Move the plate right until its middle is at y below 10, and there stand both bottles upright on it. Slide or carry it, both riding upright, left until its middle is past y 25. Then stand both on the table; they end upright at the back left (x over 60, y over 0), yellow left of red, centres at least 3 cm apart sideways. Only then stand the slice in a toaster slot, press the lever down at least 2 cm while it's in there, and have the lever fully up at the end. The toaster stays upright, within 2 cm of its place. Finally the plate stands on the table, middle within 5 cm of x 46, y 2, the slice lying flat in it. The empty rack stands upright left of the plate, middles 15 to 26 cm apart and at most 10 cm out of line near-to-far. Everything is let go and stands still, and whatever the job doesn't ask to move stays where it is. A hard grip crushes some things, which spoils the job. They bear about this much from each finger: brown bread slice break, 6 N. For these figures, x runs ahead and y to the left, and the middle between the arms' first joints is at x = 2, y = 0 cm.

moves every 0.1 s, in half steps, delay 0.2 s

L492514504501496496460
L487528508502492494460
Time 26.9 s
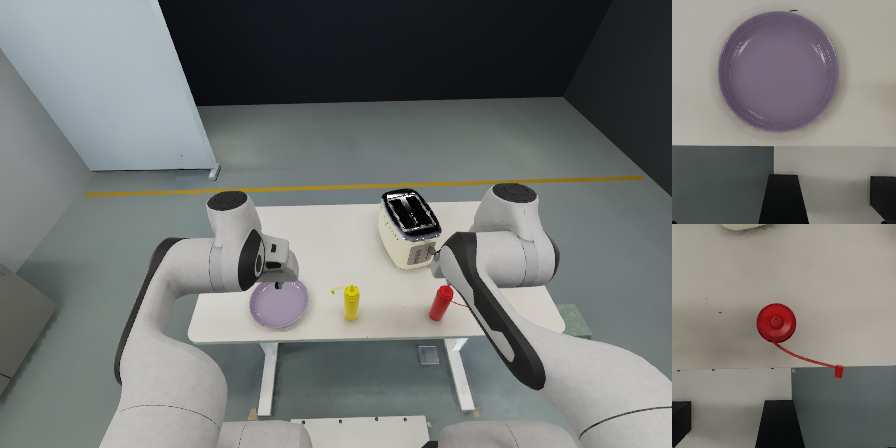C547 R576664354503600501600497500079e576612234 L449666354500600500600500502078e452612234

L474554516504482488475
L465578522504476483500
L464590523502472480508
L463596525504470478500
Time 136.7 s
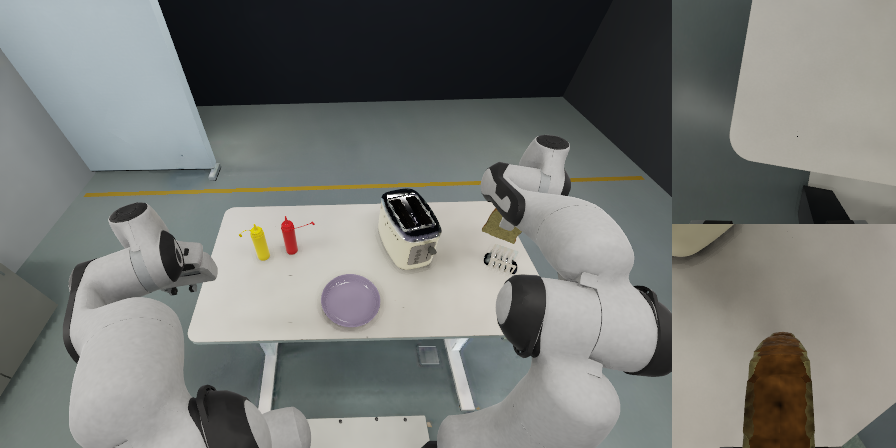C547 R629677422507599513556485581016e585609304 L396678360500600499598500518035e453604257

R423468548495528504500
R423470553495528504500
R423472556495528504500
R422474557497530505500
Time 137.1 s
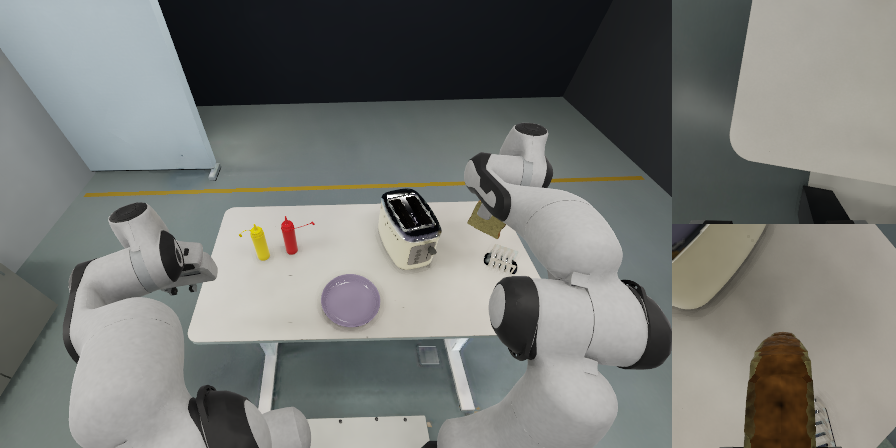C547 R616672426506599510568489573016e583609305 L396678360500600499598500518035e453604257

R421476559497530505500
R421476559497528505500
R421474559497528505500
R420474561497528505500
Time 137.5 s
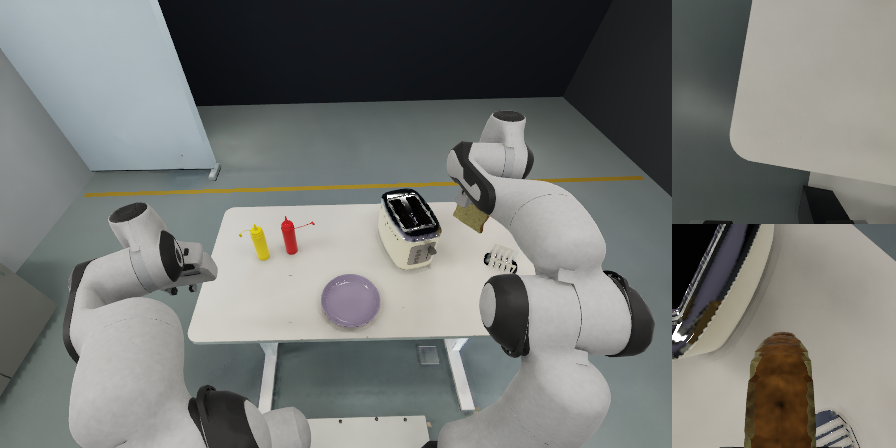C547 R603667431505600507579491561016e580611308 L396678360500600499598500518035e453604257

R420474561495528507500
R417474561495528507500
R414474562495528507500
R414476562497528508500
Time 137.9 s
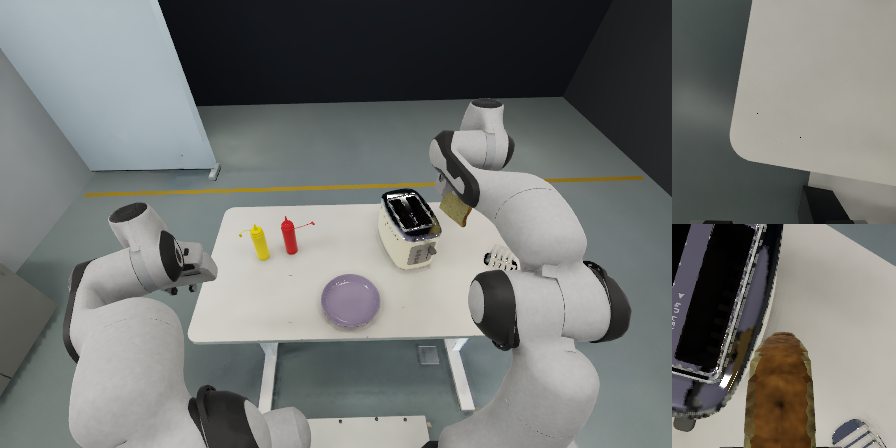C547 R589662436505600504588494547016e577614314 L396678360500600499598500518035e453604257

R440484553497520508500
R444490551499518509500
R449494547499516509500
R449496544497516510500
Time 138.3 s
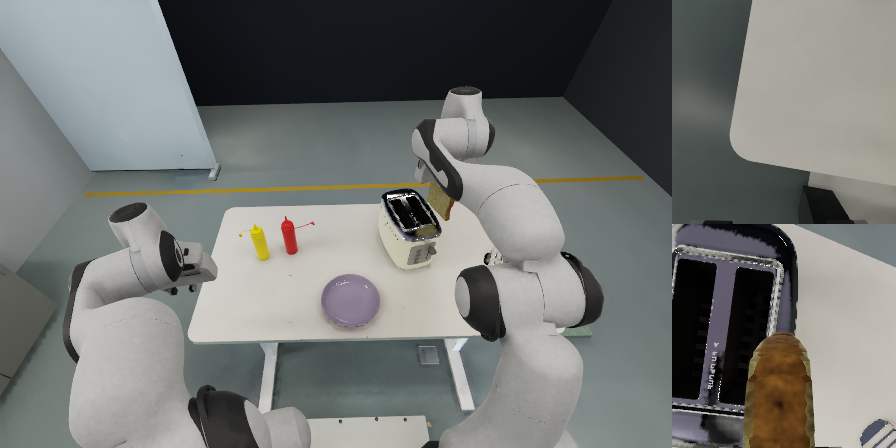C547 R578658440505600502593495536016e575618320 L396678360500600499598500518035e453604257

R450496543497514510500
R455498539499512512500
R462500536500508510500
R471508531500506510500
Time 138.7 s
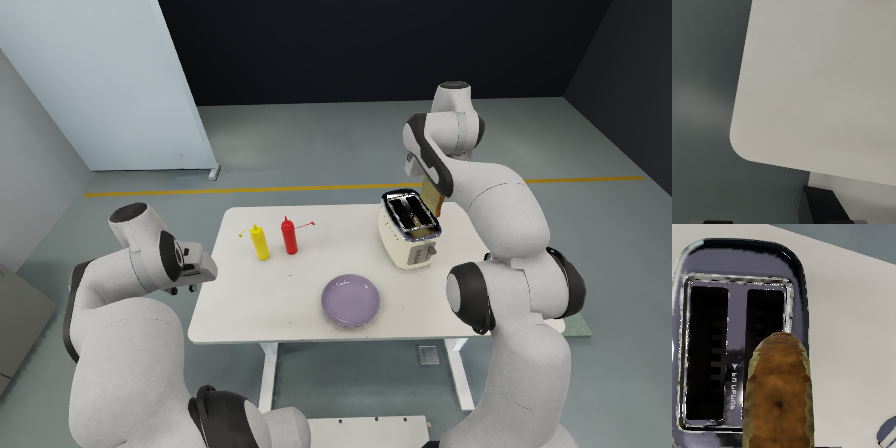C547 R573657443504600500596496529016e573621325 L396678360500600499598500518035e453604257

R476514527500504510500
R481520523500502510500
R482522522500500510500
R482522522500500510500
